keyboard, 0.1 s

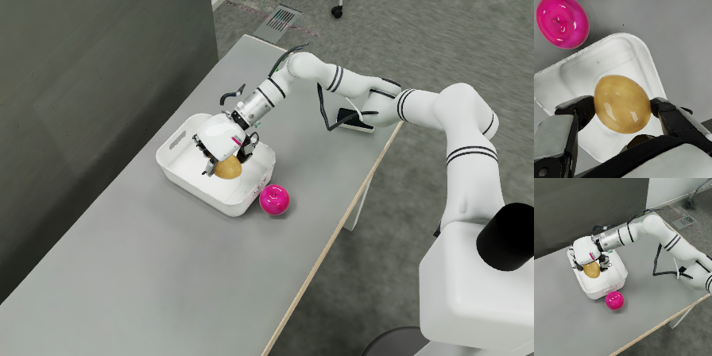R -105 990 653, -16 98 11, -85 -9 -51, 64, tips 36 28 149, 36 117 157, 9 70 85, -9 71 80, -29 73 76. Camera 1143, 0 85 53, 100 0 0

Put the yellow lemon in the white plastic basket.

> d2 f21 w2 x43
